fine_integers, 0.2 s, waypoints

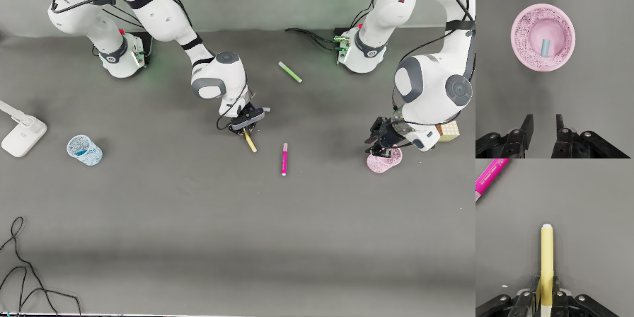R 349 26 18, 31 15 -94, 44 -90 0, 15. L 465 437 164, -3 -16 -99, 100 -7 -2, 28. Camera 832 34 1057, -34 -4 -94, -1 100 -4
34935,2598,1776,-29431,-6863,-5186,1468,46517,43744,16356,22174,20751,-2064,2820

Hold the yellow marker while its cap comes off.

35022,2562,3078,-29396,-6888,-5139,21,46521,38637,16732,21436,20804,-2651,2905
